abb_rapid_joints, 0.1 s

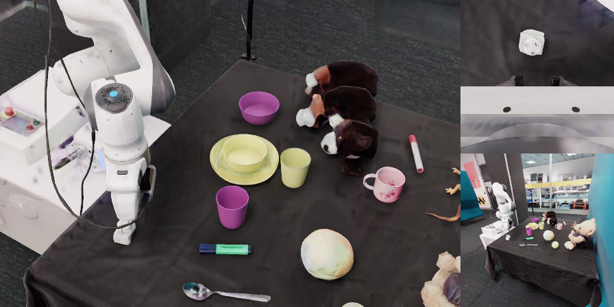R joints -23 -14 -19 -143 -1 129 -24, 335 -288 124, 0 3 -100, -49 87 2, 41. Camera 904 -864 982, -37 64 -68, 87 50 0
MoveAbsJ [-22.5,-14.3,-18.7,-143.0,-1.4,129.5,-23.6], vmax, fine, tool0;
g_MoveTo 40.9;

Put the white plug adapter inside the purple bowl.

MoveAbsJ [-24.3,-12.7,-21.6,-145.9,-3.2,135.0,-28.4], vmax, fine, tool0;
g_MoveTo 41.9;
